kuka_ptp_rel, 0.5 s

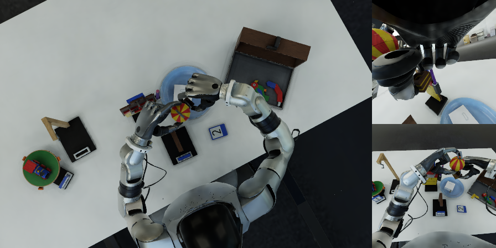R joints -30 -49 11 -2 -4 -17 46, 302 -82 210, -18 63 -75, -80 -54 -26, 30, tips -6 -69 137, -7 -113 134, 5 -76 88, 19 -80 86, 30 -85 75. L joints -25 15 -15 -21 7 7 -26, 280 -44 282, -16 -95 -25, 76 -28 59, 48, tips -6 67 137, -7 129 135, 7 79 84, 22 81 85, 36 82 77. Camera 183 -22 1339, 6 -3 -100, -40 -92 0

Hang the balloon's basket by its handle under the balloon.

R: PTP_REL {A1 0.58, A2 0.53, A3 1.05, A4 -4.57, A5 -1.02, A6 4.28, A7 -1.07}
R: GRIP(0.0)
L: GRIP(0.0)
